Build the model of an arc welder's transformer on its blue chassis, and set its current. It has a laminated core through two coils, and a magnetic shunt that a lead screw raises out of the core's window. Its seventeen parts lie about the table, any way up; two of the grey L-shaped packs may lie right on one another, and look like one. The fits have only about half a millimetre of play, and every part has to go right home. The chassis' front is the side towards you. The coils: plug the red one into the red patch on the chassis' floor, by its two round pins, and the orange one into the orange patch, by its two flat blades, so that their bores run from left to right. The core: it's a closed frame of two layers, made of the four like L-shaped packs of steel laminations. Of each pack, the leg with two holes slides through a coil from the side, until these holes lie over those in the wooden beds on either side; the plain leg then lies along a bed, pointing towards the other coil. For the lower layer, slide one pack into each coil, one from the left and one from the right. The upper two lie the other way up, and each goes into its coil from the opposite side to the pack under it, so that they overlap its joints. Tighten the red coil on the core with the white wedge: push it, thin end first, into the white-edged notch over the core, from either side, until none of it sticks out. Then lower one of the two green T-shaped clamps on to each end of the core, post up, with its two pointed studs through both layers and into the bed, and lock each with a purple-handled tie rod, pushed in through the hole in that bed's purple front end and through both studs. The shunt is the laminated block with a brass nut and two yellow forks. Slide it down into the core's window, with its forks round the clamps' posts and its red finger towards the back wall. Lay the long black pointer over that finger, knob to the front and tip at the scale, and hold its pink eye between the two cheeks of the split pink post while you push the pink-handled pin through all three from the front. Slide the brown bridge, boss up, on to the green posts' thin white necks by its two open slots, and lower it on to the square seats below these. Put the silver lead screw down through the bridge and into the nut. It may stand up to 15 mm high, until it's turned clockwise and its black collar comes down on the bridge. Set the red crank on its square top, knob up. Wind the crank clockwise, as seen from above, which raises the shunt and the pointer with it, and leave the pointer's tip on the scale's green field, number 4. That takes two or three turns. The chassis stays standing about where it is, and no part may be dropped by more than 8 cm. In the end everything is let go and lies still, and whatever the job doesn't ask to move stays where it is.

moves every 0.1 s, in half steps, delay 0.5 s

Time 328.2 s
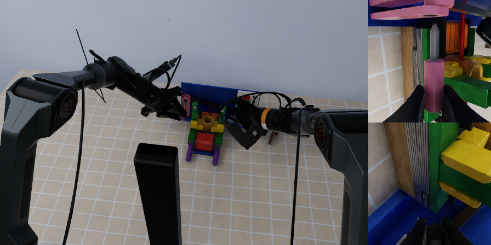C548 R534678420442552563440421510013 L502673413572570505570430486013

R496500503
R498502502497502494490
R500504500497502492490
R502506502497502490490
R504508501498502490490
R506510501499502492490
R508510499499502492490
R508510499499502494490
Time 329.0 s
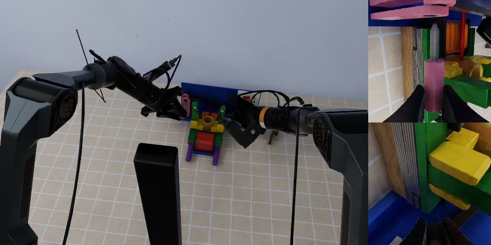C548 R532677421441551563440420509013 L502673413572570505570430486013

R508510501499502494490
R508510499499502494490
R506510499
R504508499
R506508499
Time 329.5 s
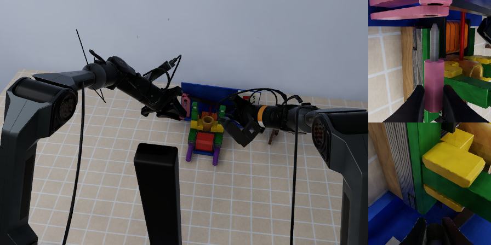C548 R532676421442552563439421509013 L502673413572570505570430486013

R506506499
R504506499
R504506499
R504506497
R504504499
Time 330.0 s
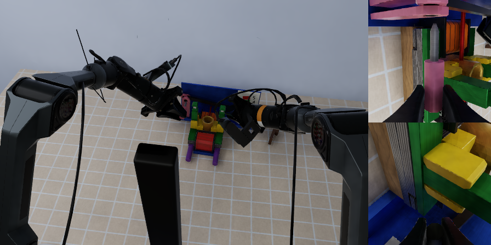C548 R532677421443553563438422509013 L502673413572570505570430486013

R502504500
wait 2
R502502500
R502504500
R504504499
R504504499
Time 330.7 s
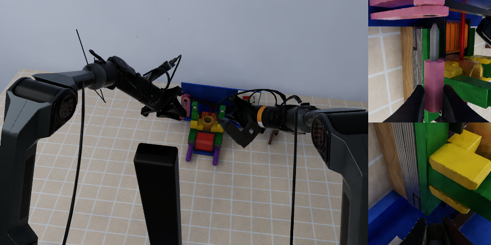C548 R532677421444554563437423510013 L502673413572570505570430486013

R504506497
R506506497
R504506499
hold
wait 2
L499500504498498498490
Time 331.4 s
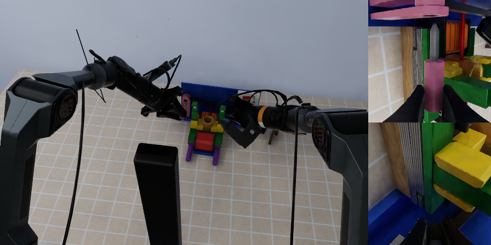C548 R533678421444554563436423509013 L502673413572570505570430486013

L500500510496494499490
L500500512
L502504512496498501490
L501508506
L501510506
L501510506
L499510506
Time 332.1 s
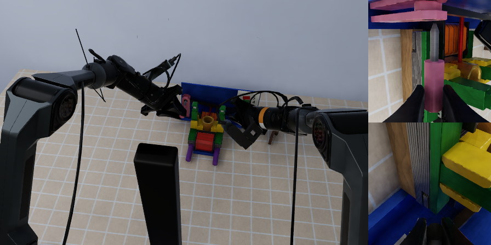C548 R533678421445554563436424510013 L502672414572569506569429487013

L499510506
L499510506
L499510506
L500508502
L500504502
